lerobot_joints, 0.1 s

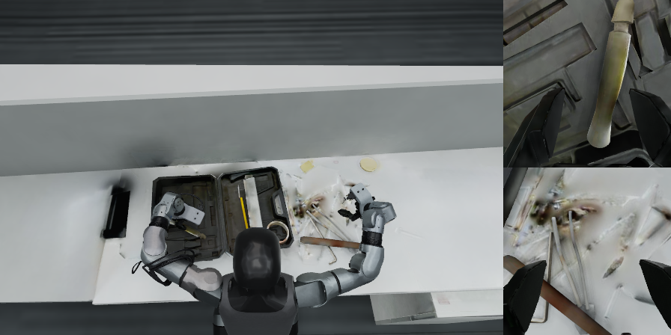R joints -47 -75 1 23 9 52 84, 311 -334 166, 46 30 -84, 50 -87 -4, 82. L joints -88 84 -90 21 -18 -20 -75, 268 265 77, -6 -17 -98, -94 34 0, 56. Camera -117 32 1144, 51 0 -86, 2 -100 2
{"right_j1.pos": -46.9, "right_j2.pos": -75.1, "right_j3.pos": 1.2, "right_j4.pos": 23.4, "right_j5.pos": 8.9, "right_j6.pos": 51.6, "right_j7.pos": 83.8, "right_grip.pos": 100, "left_j1.pos": -87.9, "left_j2.pos": 83.8, "left_j3.pos": -89.9, "left_j4.pos": 21.4, "left_j5.pos": -18.1, "left_j6.pos": -19.7, "left_j7.pos": -74.6, "left_grip.pos": 68}

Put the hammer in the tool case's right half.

{"right_j1.pos": -46.9, "right_j2.pos": -75.1, "right_j3.pos": 1.2, "right_j4.pos": 23.4, "right_j5.pos": 8.9, "right_j6.pos": 51.6, "right_j7.pos": 83.8, "right_grip.pos": 100, "left_j1.pos": -87.0, "left_j2.pos": 83.6, "left_j3.pos": -89.8, "left_j4.pos": 25.1, "left_j5.pos": -16.8, "left_j6.pos": -26.5, "left_j7.pos": -74.6, "left_grip.pos": 66}
